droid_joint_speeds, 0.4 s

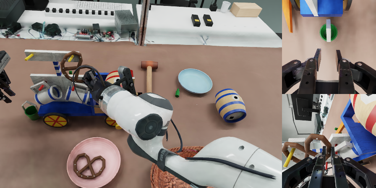R joints 114 75 -69 -85 16 177 142, 383 285 252, 77 53 -36, -24 -29 -93, 11. L joints -32 -5 47 -147 -20 137 123, 406 597 136, -1 -31 -95, -100 2 0, 28. Camera -107 182 745, 65 -14 -75, -9 -99 10

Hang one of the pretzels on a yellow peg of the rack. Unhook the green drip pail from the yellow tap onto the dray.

[-0.02, 0.01, 0.01, 0.02, 0.00, 0.00, 0.00, 1.00, 0.01, 0.00, 0.00, 0.00, 0.00, 0.00, 0.01, 0.67]
